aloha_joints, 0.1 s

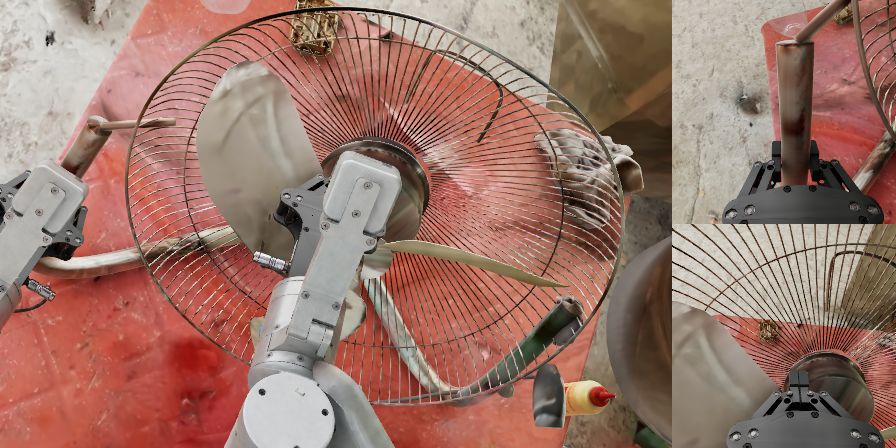R joints 49 -7 -48 -72 52 36 -65, 648 32 289, 92 -8 -38, -5 -100 8, 0. L joints -18 33 20 -92 -27 40 1, 603 264 140, 85 -11 -51, -24 -95 -18, 23. Camera 389 162 918, 32 -20 -93, 23 -93 28
[-0.309, 0.578, 0.343, -1.604, -0.466, 0.705, 0.026, 0.33, 0.862, -0.128, -0.844, -1.252, 0.908, 0.635, -1.126, 0.00]

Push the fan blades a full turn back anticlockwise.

[-0.309, 0.578, 0.343, -1.604, -0.466, 0.705, 0.026, 0.00, 0.847, -0.168, -0.879, -1.212, 0.884, 0.588, -1.131, 0.00]
